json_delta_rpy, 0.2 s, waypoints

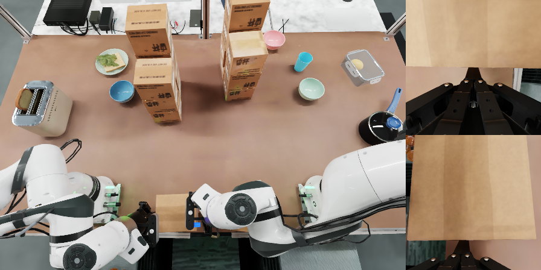R -103 30 203, -4 27 -96, 100 3 -3, 0. L -100 222 191, 26 -19 -95, -96 1 -26, 1. Camera -96 15 1025, 36 1 -93, 0 -100 -1

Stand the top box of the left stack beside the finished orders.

{"right": {"position": {"x": 17.5, "y": -28.4, "z": 24.8}, "rotation": {"roll": 5.0, "pitch": -5.2, "yaw": 0.0}}, "left": {"position": {"x": 11.1, "y": 15.0, "z": 42.1}, "rotation": {"roll": -6.3, "pitch": -0.7, "yaw": 0.9}, "grip": 0.00}}
